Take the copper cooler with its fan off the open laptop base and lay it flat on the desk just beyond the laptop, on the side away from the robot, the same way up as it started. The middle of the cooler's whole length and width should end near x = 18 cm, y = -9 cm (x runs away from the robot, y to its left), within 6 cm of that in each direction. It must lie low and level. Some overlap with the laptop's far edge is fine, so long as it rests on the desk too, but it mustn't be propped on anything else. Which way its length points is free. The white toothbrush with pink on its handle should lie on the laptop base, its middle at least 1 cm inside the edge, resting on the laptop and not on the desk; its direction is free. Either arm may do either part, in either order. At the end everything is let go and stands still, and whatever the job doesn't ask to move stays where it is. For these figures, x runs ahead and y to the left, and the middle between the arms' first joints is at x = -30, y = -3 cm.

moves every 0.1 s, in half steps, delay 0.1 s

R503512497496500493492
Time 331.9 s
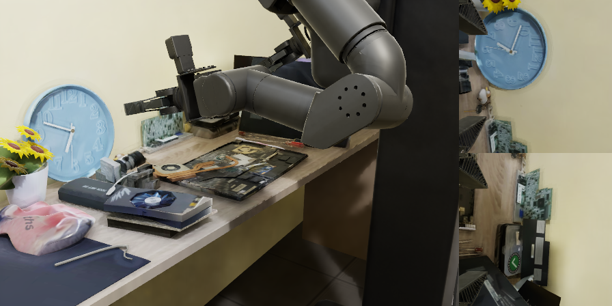C520 R517572623431559541551499586108e628555572 L447571533433527569571500570109e553544431

R506526495491502487493
R504534499486504481481
R505544496482506476485e413530547
R500542503482506473477e444506579
R509558498479504468483e483480605
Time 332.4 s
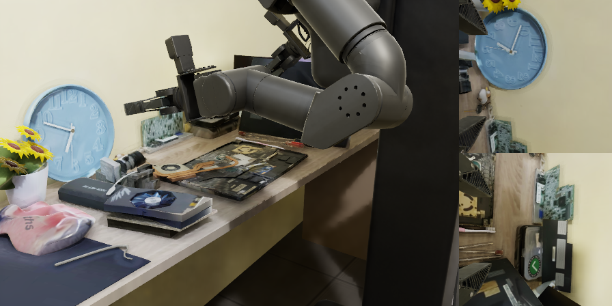C520 R519581620444575535553501585086e616559579 L447571533433527569571500570109e553544431

R510564494477504464477e500464615
R515566492480502465484
R512560489481500469477
R511558488481502469484e492444600
R512556492482504468477e486436603
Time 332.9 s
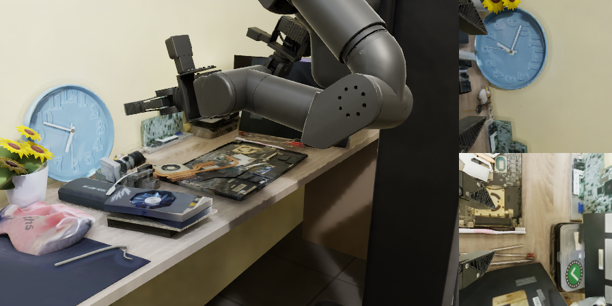C520 R521596617469593518557503582054e613552601 L447571533433527569571500570109e553544431

R515554492484500469484
R509534498490500480489
R504526499492502485483e478472538
R506526498491502484486e479472537
R509526498491500484490
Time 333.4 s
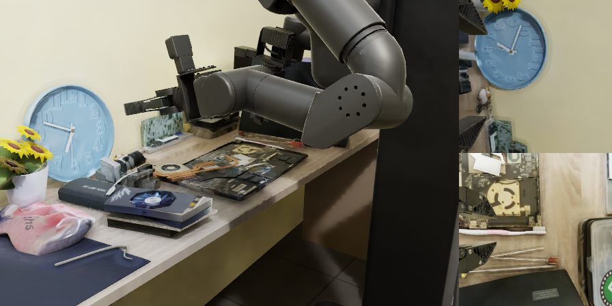C520 R524606615488599507559501581029e608543615 L447571533433527569571500570109e553544431

R504520499494500487500
R502516499496500493500
R500512497496500495492e490476525
R502512496495502494492e488470529
R505512503498500491494
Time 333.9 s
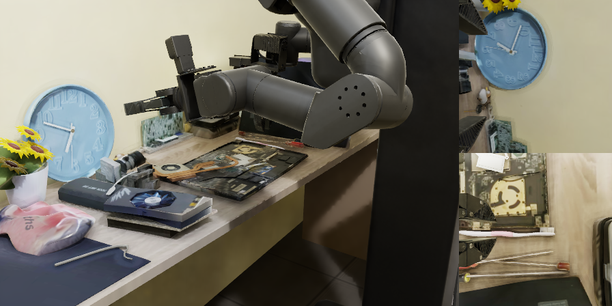C520 R525610614495600502559501580020e604540620 L447571533433527569571500570109e553544431

R504514499496500493500
R503512497496500493500e483482517
R500506497e489480518
R501500504
hold
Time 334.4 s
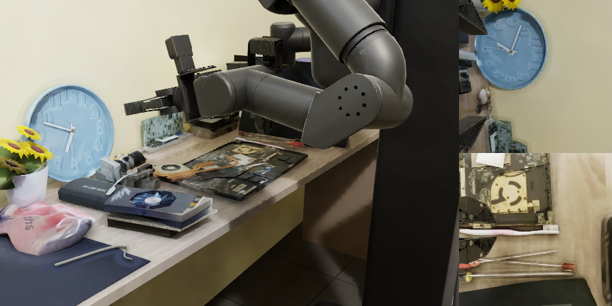C520 R525612614500600500559500581019e602536623 L447571533433527569571500570109e553544431

hold
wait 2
R498512501488500508500
R498522501479500516500
R505526512478502517500
R507526508475502517500e525486504
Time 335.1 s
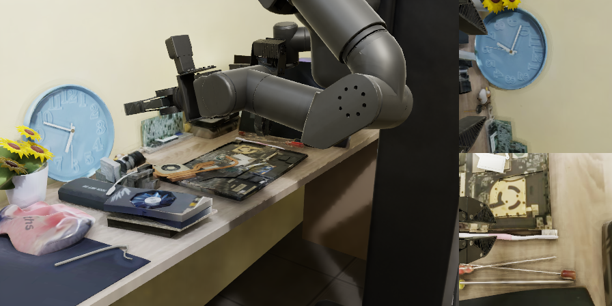C520 R524615613490599487558516580019e604535624 L447571533433527569571500570109e553544431

R505528509475502517500
R506528510476502515500
R504524505487502509500
R503522503
R499514496
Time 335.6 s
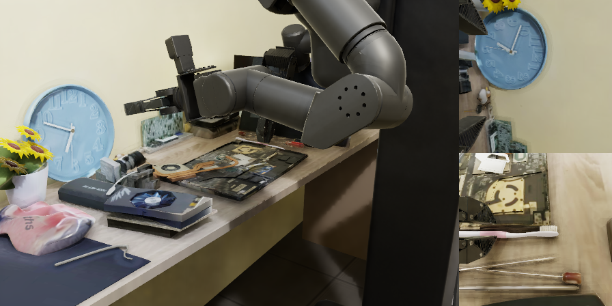C520 R524621614479594473556534576019e608533624 L447571533433527569571500570109e553544431

R499506496
R500502497499500498481
R500502497500500500481
R500502497500500500488
R500502497500500500490
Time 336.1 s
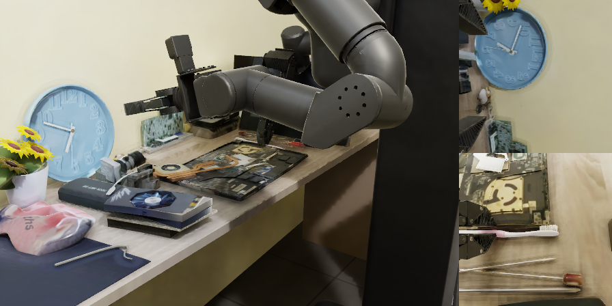C520 R524622614479594473556534576010e607534623 L447571533433527569571500570109e553544431

R502502499500500500490
R502502499500500500490
R502492499
R502482499
R500470494
R498462491
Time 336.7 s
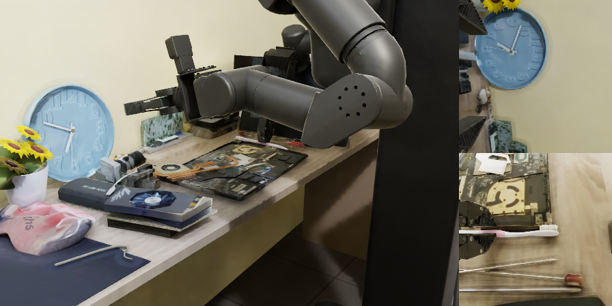C520 R524619613480594472556534575010e608533624 L447571533433527569571500570109e553544431

R499476496
R500492500
hold
hold
R504500475
R507500451
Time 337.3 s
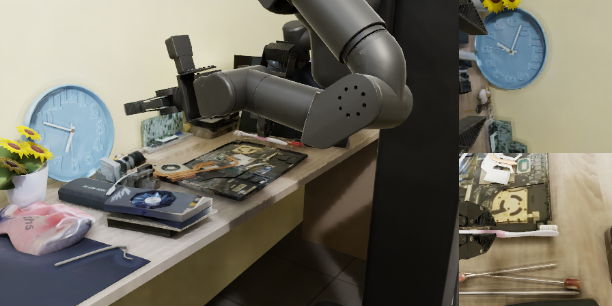C520 R524615611479594473556534575010e610532624 L447571533433527569571500570109e553544431

R508502458
R506504465
R505504466500498500490
R505504461
R505506466
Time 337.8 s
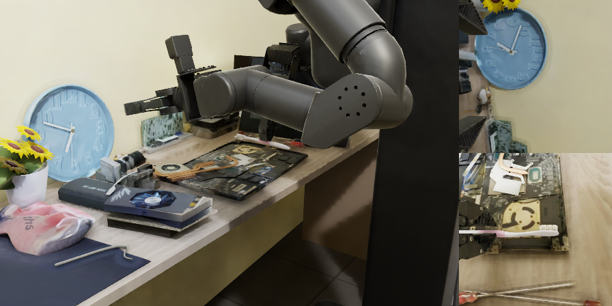C520 R525616601479594473555534576010e612533622 L447571533433527569571500570109e553544431

R505504472
R504504478
R503504482
R502504485
R502508490
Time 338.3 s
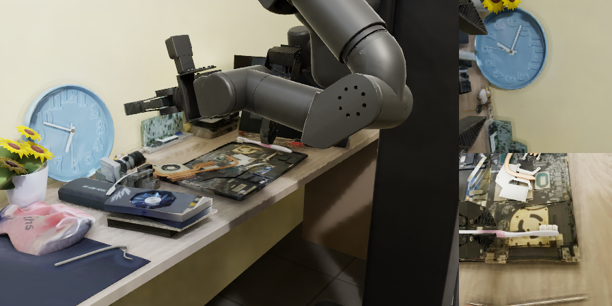C520 R526616597479594473555534576010e614534621 L447571533433527569571500570109e553544431

R502512493
R500514494
R500512494
R502506496499498498514
R502502496499498498511
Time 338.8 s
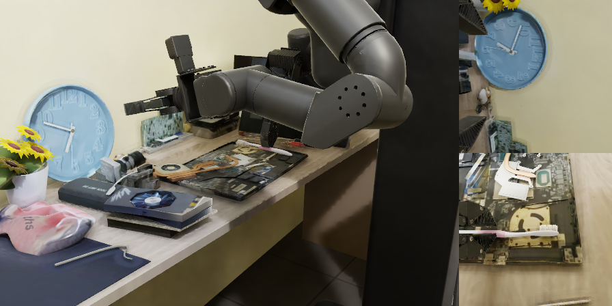C520 R526618596480594472555534576011e613535620 L447571533433527569571500570109e553544431

R499500498500500500509
hold
hold
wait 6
R500486500
R500470500
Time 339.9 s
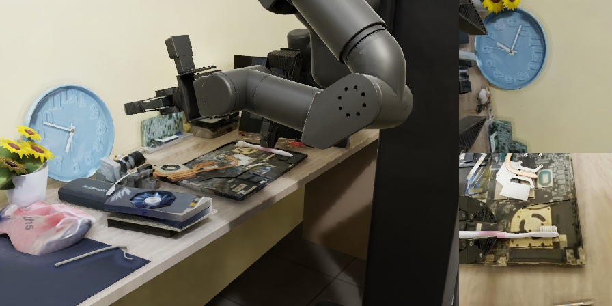C520 R526618596480594472555534576020e611536620 L447571533433527569571500570109e553544431

R478470484506484500508
R456476472511470504508
R441480454509462508514
R442486458511462506510
R443492457512462505514
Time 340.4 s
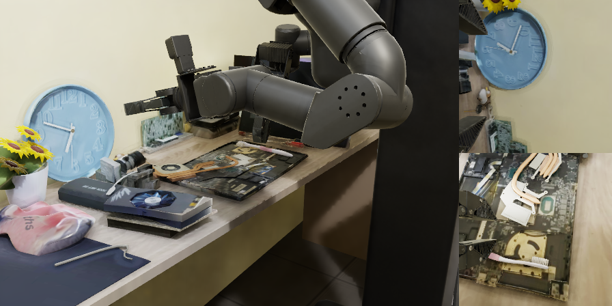C520 R518612589484596475535529589033e600539620 L447571533433527569571500570109e553544431

R443494457512462505510
R443498457511462506514
R445500458511462506510
R445502455512462505514
R445502455512462505510
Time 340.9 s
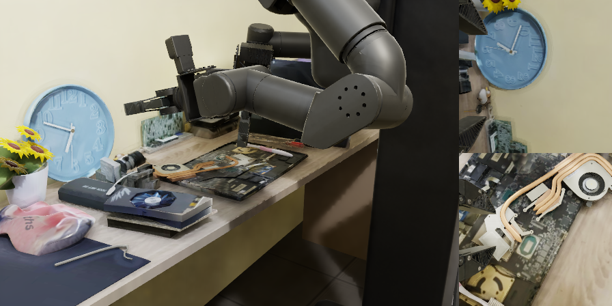C520 R504613578487597481502519598051e579542617 L447571533433527569571500570109e553544431

R445504458512462505515e410480489
R446506457511462504511e411472490
R446506463514462504515
R450506461512464505510
R469504474507478502506
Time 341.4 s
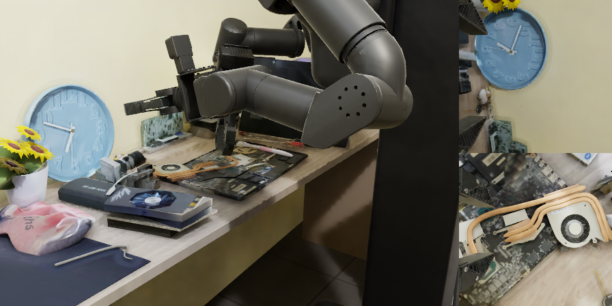C520 R491615568487598488469508595071e559539612 L447571533433527569571500570109e553544431

R476502479504482502510e456466501
R476506481507482502508e456458507
R474502488510480502507
R481504487507484502500
R488502492504490502500
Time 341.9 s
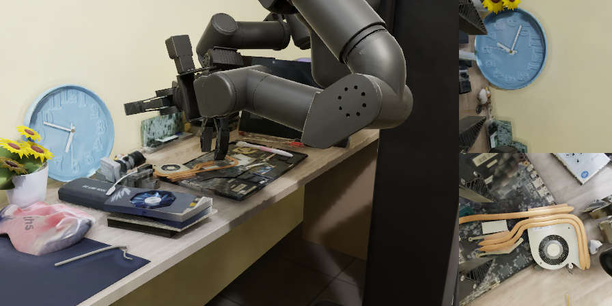C520 R484615563487599490456503590081e549533610 L447571533433527569571500570109e553544431

R492504491503492500500e476466506
R492504494503492500500e472458511
R490504504506490500500
R492504499504492499500
R492504494503492500500
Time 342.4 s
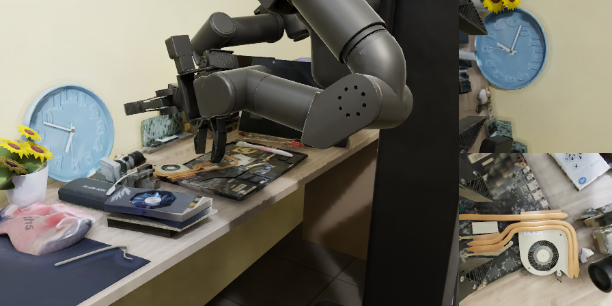C520 R482616560487599491450501586081e544528610 L447571533433527569571500570109e553544431

R493504495503494500500e479468503
Re484470506
R498500510
R501502507
R503502503
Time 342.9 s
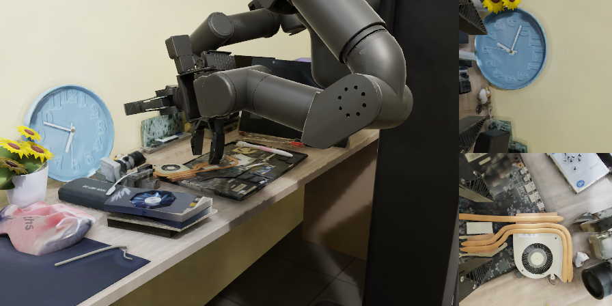C520 R481617560487599492447500585081e541524610 L447571533433527569571500570109e553544431

R501500504
hold
hold
R503502503
R503502503
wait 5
R500508503
R501516504
R501520504
R504520502
R503520500e496494501
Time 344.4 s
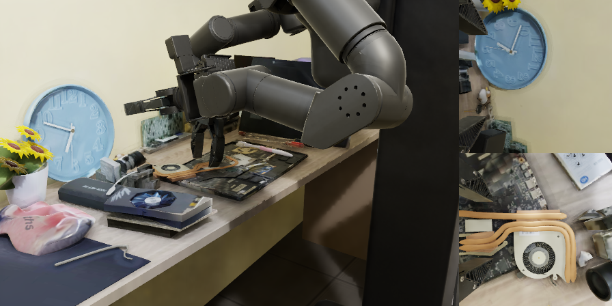C520 R481620561487599492447500585081e541525609 L447571533433527569571500570109e553544431

R503522500e494494500
R500514503
R499506498
R497500497500500500460
R499500498500500500460
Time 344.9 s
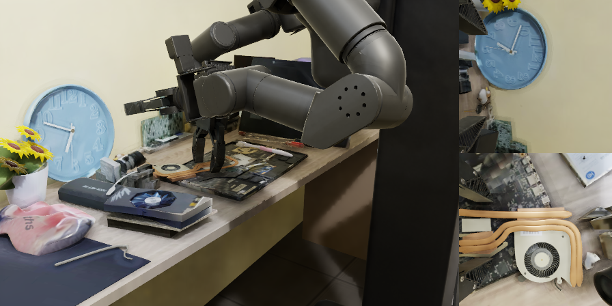C520 R481623561488599492448500585074e541524610 L447571533433527569571500570109e553544431

R497500497500500500460
R499498498500500503460
R500496497498500501460
R500496497500500500460
R497490497
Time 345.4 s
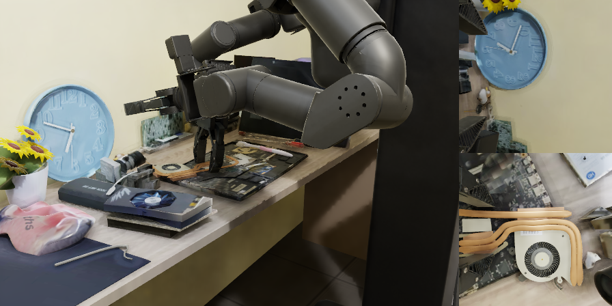C520 R482622561488599492448500585068e541524610 L447571533433527569571500570109e553544431

R495480497
R493476495
R493476498
R494476500
R493474501e495478510
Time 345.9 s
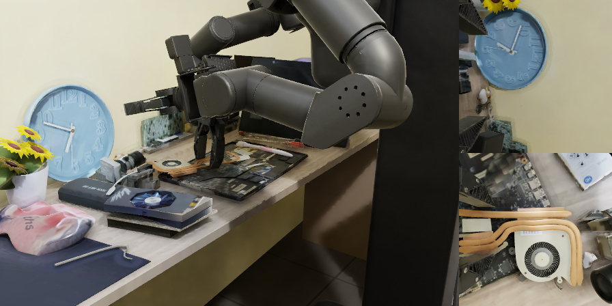C520 R482618561488599493448500585068e541522610 L447571533433527569571500570109e553544431

R492482499e495482507
R493492504
hold
hold
R497492518498496501490
R498486537498494501490
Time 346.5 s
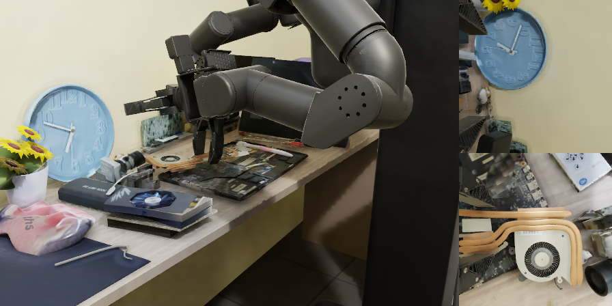C520 R482616561488599491447501585068e541519612 L447571533433527569571500570109e553544431

R493486562501492502490
R493490570501488502490
R494492556503490500490
R494496556503492500490
R490498562500490500490
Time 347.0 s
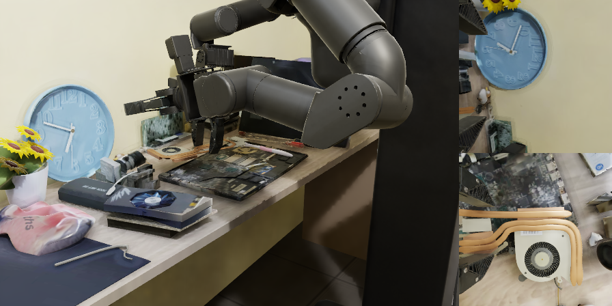C520 R481614575489599490440501580068e544513618 L447571533433527569571500570109e553544431

R490500562501492502490
R489500560501492502490
R490502565500488500490
R490502565501492502490
R489504566501492502490
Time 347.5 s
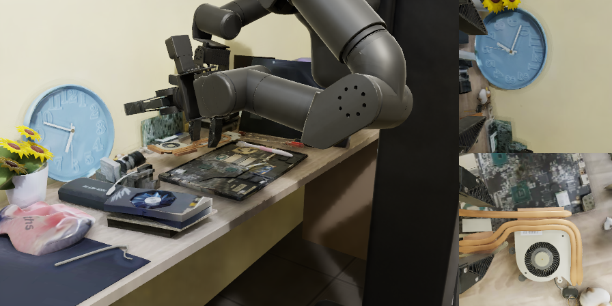C520 R478615591489599490433500574068e546507623 L447571533433527569571500570109e553544431

R487506564500490500490
R487506570503492500490
R490502540
R494512527501498502490
R493518522500496500490
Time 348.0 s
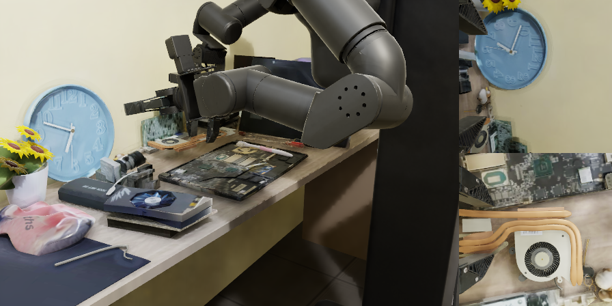C520 R475616603489599489429500570068e548504624 L447571533433527569571500570109e553544431

R496524525
R496514511
R499514498
R499518496
R500518497
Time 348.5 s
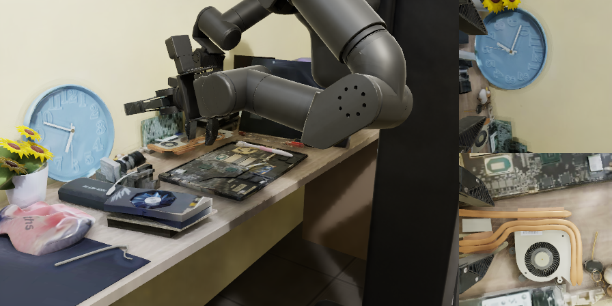C520 R475620606490599490428500569068e547506624 L447571533433527569571500570109e553544431

R500516497
R499514496
R500514494
R499514496
R497512497
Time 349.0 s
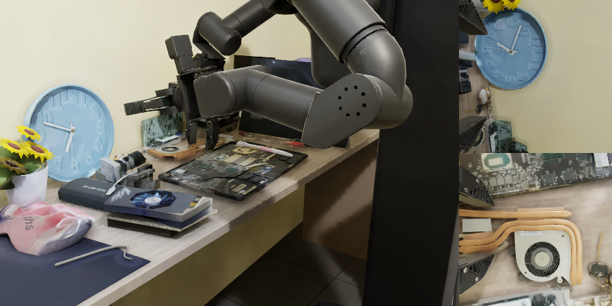C520 R475624606490599489428500570068e547508623 L447571533433527569571500570109e553544431

R499508496
R499504496
R499502496
R499502496
R499502496
R499502496
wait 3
R500500500500498500514
R497498503500498500510
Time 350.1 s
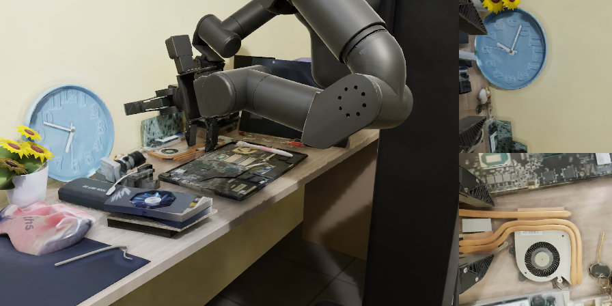C520 R475625606490599490428500569069e546508622 L447571533433527569571500570109e553544431

R495490504500500500509
R498482504
R500458503
R500438506
R503414497
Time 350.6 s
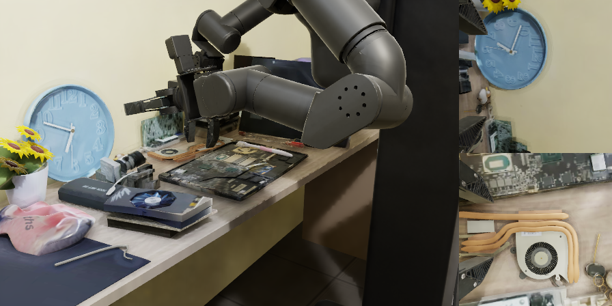C520 R475618606491599489427501569078e547504624 L447571533433527569571500570109e553544431

R512400489
R514408488
R512422492e530470522
R506456498e519490513
R499482498
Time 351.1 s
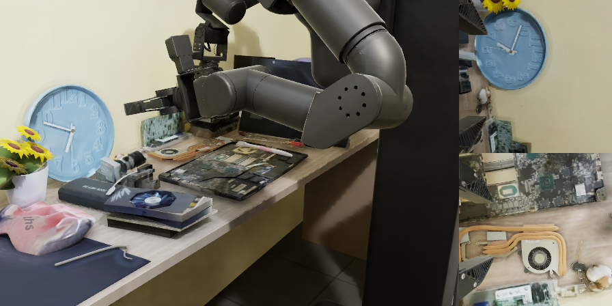C520 R478600603490599489427500569078e552495628 L447571533433527569571500570109e553544431

hold
R501498504
R501498504
R501498504
R501498504
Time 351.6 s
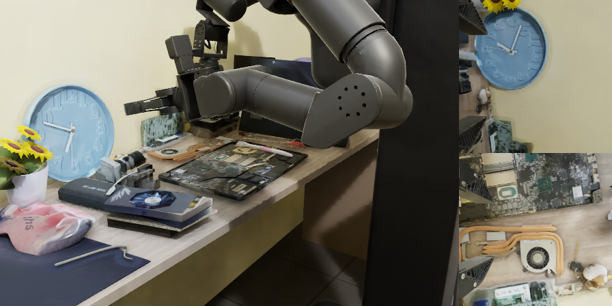C520 R479600603490599489427500569078e552495629 L447571533433527569571500570109e553544431

R500498503
R500498503
hold
hold
hold
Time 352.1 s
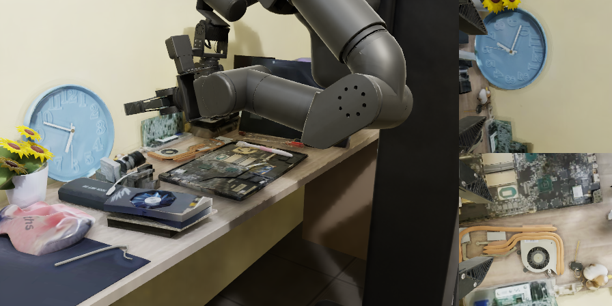C520 R479600603490599489427500569078e552495629 L447571533433527569571500570109e553544431

hold
hold
hold
hold
hold
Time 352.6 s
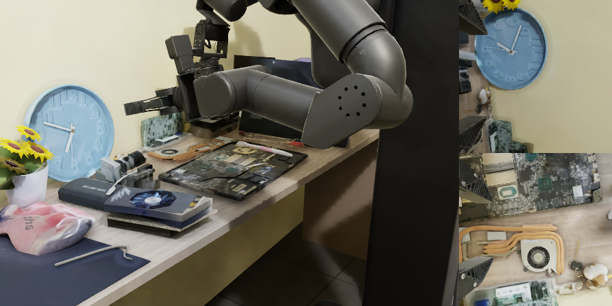C520 R479600603490599489428500569078e552495629 L447571533433527569571500570109e553544431

done
